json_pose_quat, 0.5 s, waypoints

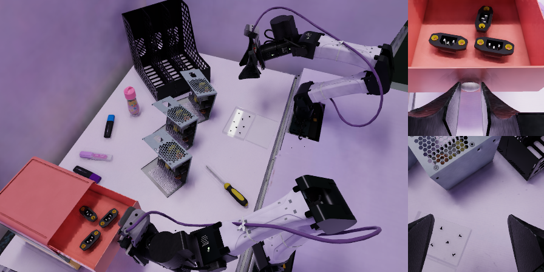R 266 -277 188, 87 28 -40, 25 -96 -13, 82. L 356 427 204, 98 -8 -20, -8 -100 0, 21. Camera 84 595 942, 21 -57 -80, -94 -35 0
{"right": {"position": [0.266, -0.277, 0.188], "rotation": [0.123, -0.834, -0.068, -0.533], "gripper": 0.082}, "left": {"position": [0.356, 0.427, 0.204], "rotation": [0.026, 0.775, -0.029, 0.631], "gripper": 0.021}}

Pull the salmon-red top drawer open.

{"left": {"position": [0.327, 0.422, 0.199], "rotation": [0.039, 0.773, -0.033, 0.633], "gripper": 0.000}}
